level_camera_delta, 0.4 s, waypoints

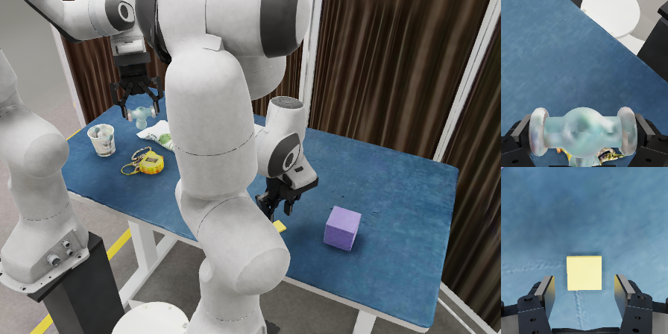R 83 799 784, 0 100 -1, -83 0 -56, 48. L -295 659 1027, 16 87 -47, -94 -1 -33, 72. Camera 856, 1 64 77, 100 -1 0

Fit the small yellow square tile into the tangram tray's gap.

R500499500500500500499 L368489552465498487460
